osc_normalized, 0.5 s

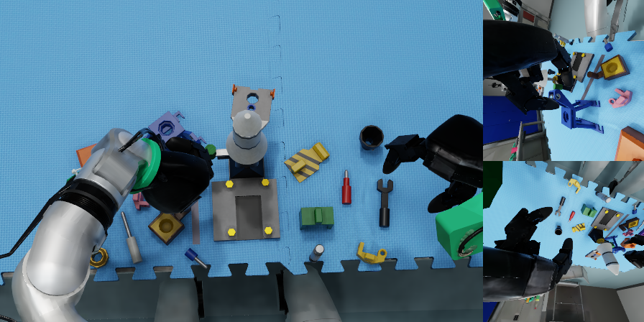R 285 -208 190, -15 34 -93, 67 72 16, 62, tips -5 46 136, -8 118 134, -43 38 56. L 365 109 115, 70 -12 -70, 66 47 58, 39, tips 9 -63 134, 7 -108 136, -37 -38 67. Camera 79 29 1040, 29 -2 -96, -7 -100 0

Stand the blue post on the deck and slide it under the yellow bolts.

[0.000, 0.000, 0.000, 0.000, 0.000, 0.000, -0.14, 0.000, 0.000, 0.000, 0.000, 0.000, 0.000, 0.000, 0.000, 0.000, 0.002, 0.004, -0.001, 0.007, -0.002, 0.002, 0.31, 0.000, 0.000, 0.000, 0.000, 0.000, 0.000, 0.000, 0.000, 0.000]
